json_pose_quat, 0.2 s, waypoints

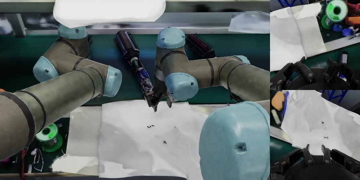R 569 -99 60, -1 0 -100, -35 94 1, 51. L 612 172 63, 0 1 -100, 29 96 1, 87. Camera -11 23 880, 62 -3 -78, -3 -100 1
{"right": {"position": [0.569, -0.099, 0.060], "rotation": [0.003, 0.177, -0.984, -0.002], "gripper": 0.051}, "left": {"position": [0.612, 0.172, 0.063], "rotation": [0.001, -0.149, -0.989, -0.003], "gripper": 0.087}}

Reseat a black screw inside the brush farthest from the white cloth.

{"right": {"position": [0.556, -0.103, 0.062], "rotation": [0.000, 0.177, -0.984, -0.001], "gripper": 0.087}, "left": {"position": [0.612, 0.172, 0.062], "rotation": [0.000, -0.149, -0.989, -0.003], "gripper": 0.088}}
